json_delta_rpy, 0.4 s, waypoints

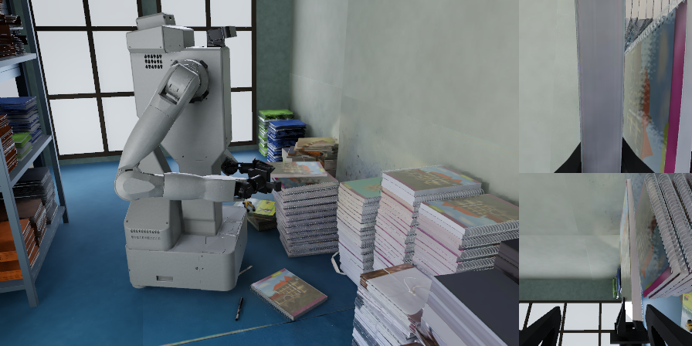R 342 -58 548, 53 85 0, 0 0 -100, 67. L 314 218 485, 100 -5 3, 3 -3 -100, 20. Camera 447 -1693 1159, -9 93 -34, 99 10 0

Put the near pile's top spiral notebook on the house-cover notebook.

{"right": {"position": {"x": 0.1, "y": 0.1, "z": 0.0}}, "left": {"position": {"x": 18.0, "y": -24.7, "z": 49.8}, "rotation": {"roll": 1.9, "pitch": -2.4, "yaw": -22.6}, "grip": 0.00}}
